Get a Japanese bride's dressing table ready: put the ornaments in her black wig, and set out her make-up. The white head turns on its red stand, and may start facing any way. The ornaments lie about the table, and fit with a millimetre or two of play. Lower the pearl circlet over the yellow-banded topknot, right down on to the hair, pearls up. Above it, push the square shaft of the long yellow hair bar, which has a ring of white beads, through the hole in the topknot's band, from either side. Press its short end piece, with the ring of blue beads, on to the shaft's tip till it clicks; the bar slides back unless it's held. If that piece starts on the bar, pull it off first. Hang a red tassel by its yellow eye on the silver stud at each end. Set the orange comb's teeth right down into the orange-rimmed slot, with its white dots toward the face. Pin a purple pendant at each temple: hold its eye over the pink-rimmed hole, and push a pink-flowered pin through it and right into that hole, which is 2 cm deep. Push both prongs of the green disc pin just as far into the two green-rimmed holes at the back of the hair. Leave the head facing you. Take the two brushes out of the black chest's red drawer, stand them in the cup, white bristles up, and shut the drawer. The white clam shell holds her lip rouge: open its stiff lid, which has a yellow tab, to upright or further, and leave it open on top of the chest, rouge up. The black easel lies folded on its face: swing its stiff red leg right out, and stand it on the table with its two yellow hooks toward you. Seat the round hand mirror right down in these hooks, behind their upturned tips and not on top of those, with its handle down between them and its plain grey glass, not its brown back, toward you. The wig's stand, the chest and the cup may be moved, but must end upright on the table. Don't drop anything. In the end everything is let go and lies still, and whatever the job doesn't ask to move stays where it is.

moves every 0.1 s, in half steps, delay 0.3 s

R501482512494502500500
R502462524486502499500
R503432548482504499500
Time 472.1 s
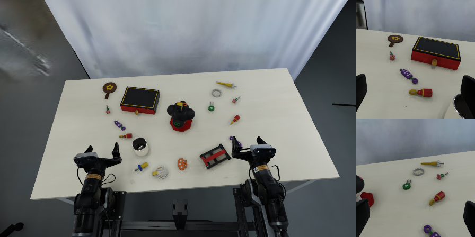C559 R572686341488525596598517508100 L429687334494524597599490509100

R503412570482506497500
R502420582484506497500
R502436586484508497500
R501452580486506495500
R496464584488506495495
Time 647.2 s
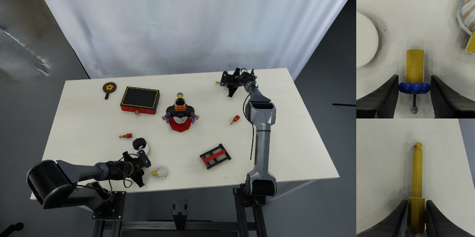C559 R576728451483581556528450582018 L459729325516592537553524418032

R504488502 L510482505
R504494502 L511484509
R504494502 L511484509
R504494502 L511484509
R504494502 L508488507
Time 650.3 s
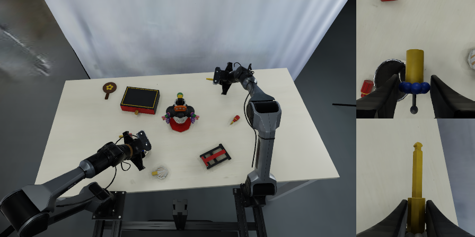C559 R558707438473578556519447583018 L466702338525585546545531417032

R453476459504490502490 L519486543492510505490
R453478457504490502490 L517490543490512503490
R448478446504488504490 L519492551490514501490
R446474436504488504490 L524488562488518501490
R457480453504490504490 L517492543492514501490
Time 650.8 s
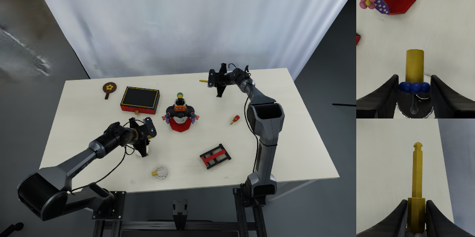C559 R548700429468577556514446583018 L470697348525589539538528412032

R457480449504490502490 L517494545492514499490
R456482439504490502490 L516494553492516495490
R455480429504488504490 L520492565492520493490
R463486447504490504490 L515496547494516496490
R466488446504490502490 L513496547494518496490
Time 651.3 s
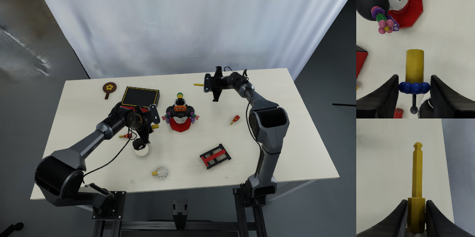C559 R540695418462575555509444582018 L474694359529590532529523407032

R466488436504490502490 L512496555496518494490
R463488423504488502490 L515494567497522490490
R470492444502492502490 L511498547499516492490
R475496452502492502490 L513500547499516492490
R479498454502494502490 L513502549501516492490
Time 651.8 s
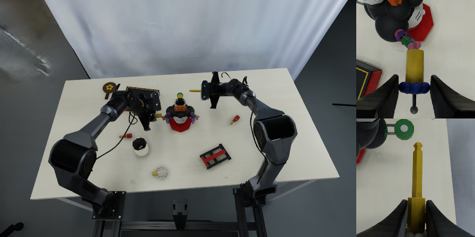C559 R534691405458573554504442582018 L477691372537589526519521404032

R481498455502494502490 L515502551501516492490
R483498461 L511502545500514494490
R486500475 L508504527498510496490
R491502485 L507506520498508496490
R492504493 L507506519498506496490
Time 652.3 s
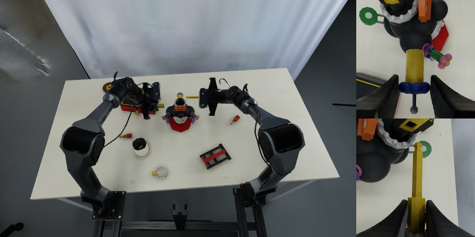C559 R530689395454571553500441580018 L479689385545586523508522403032

R494504496 L507506519500506496490
R494504496 L507506517500506496490
R494506496 L507506515
R496504496 L507508515498504498490
R496502498 L505508514498504498490
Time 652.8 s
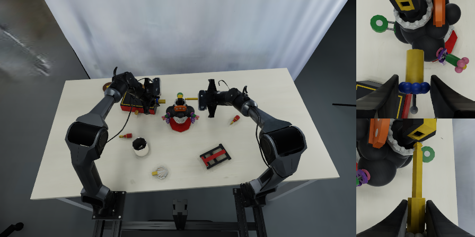C559 R529688393454571553499440580018 L480689390548585523504524403032

L503508510
L504508506
L502508500
L502508498
L502508498
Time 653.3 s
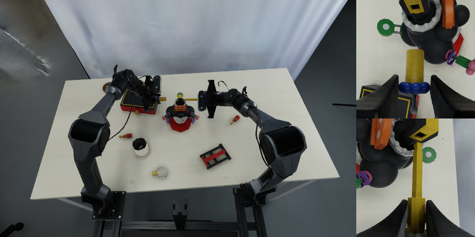C559 R529689393453571552500441580018 L481689393550584523502525403032

L502508498
L502508498
L500504498
hold
hold
R496500502
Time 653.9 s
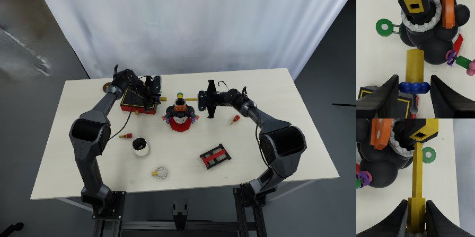C559 R529689393453571553500441580018 L481689393550584522502524403032

R490498505
R490498505
R494498506
R497500508
R499500508
R499500508
R499500508
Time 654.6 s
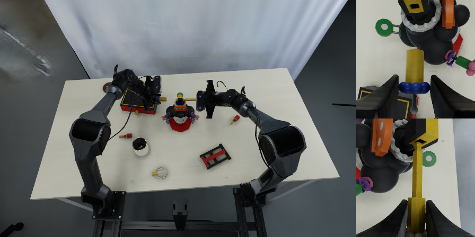C559 R527689392453571552501441581018 L481690393550584521502524403032

R500500506
hold
hold
hold
hold
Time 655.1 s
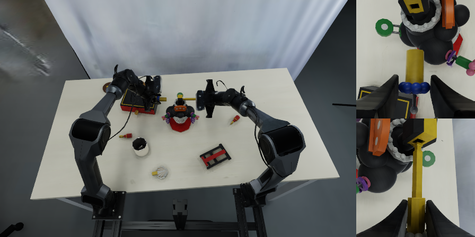C559 R527689393453571552500441581018 L481690393550584521502524403032

R496500500
R492500499
R490500501
R488500501
R492500501
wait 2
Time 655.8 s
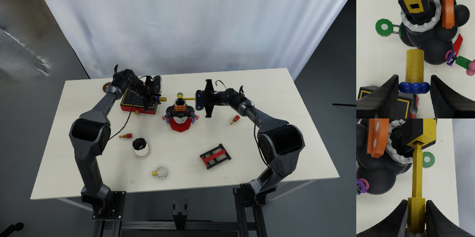C559 R526689394453571552500441581018 L481690393550584521502524403032

hold
hold
R496500500
R492500499
R488498499
R486500499
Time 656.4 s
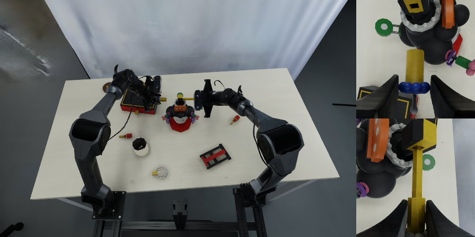C559 R525689394453571552500441581018 L481690393550584521502524403032

R488500499
R488500499500498502490
R486500501
R488498501
R486498499
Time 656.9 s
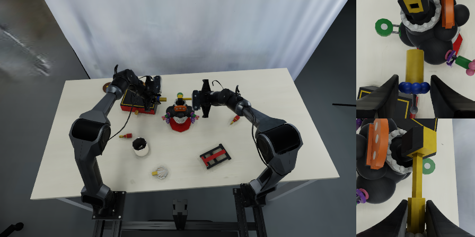C559 R523689393453571552500441581018 L481690393550584521502524403032

R484498499
R488500499
R488500501498500500490
R486500501
R488500499
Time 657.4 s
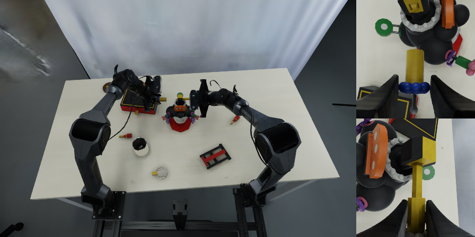C559 R520689393452571552500441581018 L481690393550584521502524403032

R486500497
R484500497
R488500499
R488500499498500502490
R486500501
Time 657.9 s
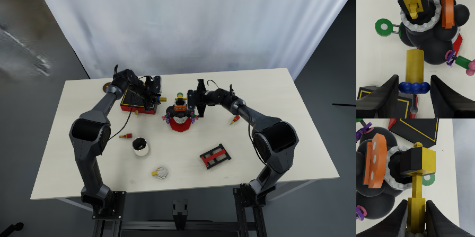C559 R517689394452571551500441581018 L481690393550584521502524403032

R488500499
R488500499
R490500499
R494498500
hold
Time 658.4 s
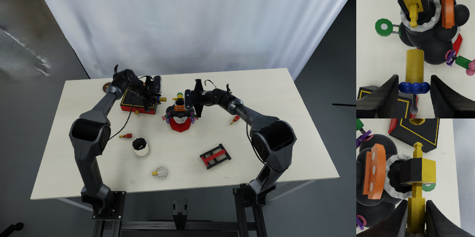C559 R515689394452571551500442582018 L481690393550584521502524403032

hold
hold
L508500501
L514500501
L518500501
